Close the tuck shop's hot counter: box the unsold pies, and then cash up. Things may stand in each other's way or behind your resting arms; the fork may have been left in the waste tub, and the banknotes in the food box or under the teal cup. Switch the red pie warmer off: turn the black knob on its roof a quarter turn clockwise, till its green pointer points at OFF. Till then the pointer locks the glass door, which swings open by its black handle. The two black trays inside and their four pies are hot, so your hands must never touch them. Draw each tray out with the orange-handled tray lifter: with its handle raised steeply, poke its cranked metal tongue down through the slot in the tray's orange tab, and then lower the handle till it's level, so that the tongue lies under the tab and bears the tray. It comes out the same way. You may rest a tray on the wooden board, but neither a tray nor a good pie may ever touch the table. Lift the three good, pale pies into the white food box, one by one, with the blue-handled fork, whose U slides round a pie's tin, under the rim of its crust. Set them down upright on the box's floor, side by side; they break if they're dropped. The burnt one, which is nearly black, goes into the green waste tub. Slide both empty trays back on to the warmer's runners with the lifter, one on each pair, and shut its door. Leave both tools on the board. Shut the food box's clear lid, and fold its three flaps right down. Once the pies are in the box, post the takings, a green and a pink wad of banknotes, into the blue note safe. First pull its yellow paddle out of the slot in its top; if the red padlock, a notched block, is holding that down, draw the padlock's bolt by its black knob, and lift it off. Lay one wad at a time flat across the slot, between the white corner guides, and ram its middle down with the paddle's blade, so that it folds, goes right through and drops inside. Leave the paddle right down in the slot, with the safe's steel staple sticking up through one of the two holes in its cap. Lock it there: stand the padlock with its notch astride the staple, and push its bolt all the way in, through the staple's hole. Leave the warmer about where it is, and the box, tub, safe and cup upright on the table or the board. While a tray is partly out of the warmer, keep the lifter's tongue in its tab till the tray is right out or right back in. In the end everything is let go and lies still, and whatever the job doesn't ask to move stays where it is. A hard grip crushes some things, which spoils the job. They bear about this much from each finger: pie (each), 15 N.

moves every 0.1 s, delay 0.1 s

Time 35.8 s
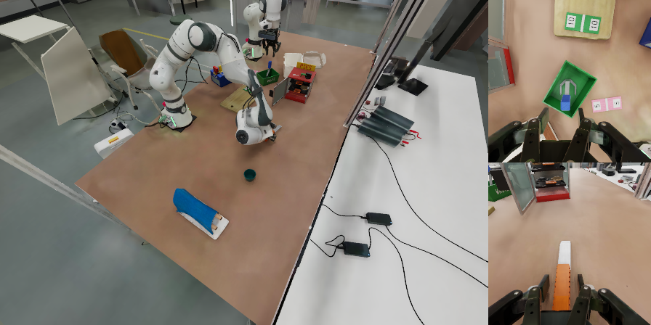C554 R544719468552559562576501435048e463592495 L553672623500600500416500554050e518554726

L500498502
L498499501
hold
hold
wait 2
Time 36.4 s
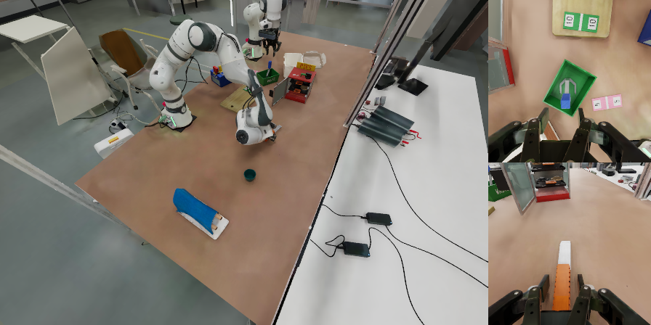C554 R544719468552559562576501435048e463592495 L553672623500600500416500554050e518554727

hold
hold
hold
R500500500500500500460 L501514501500499500500
R500500500500500500460 L501528502
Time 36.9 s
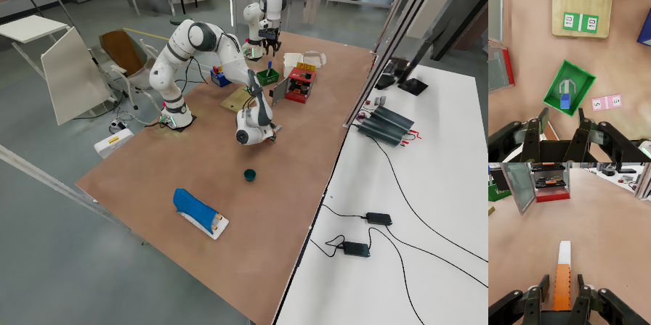C554 R544719469552559562576501435045e463592495 L553673623500600500416500554050e519554726

R500500500500500500460 L502536500500498500500
R500500500500500500464 L502531498
R500500500500500500474 L502523497
R500500499500501500476 L501523499
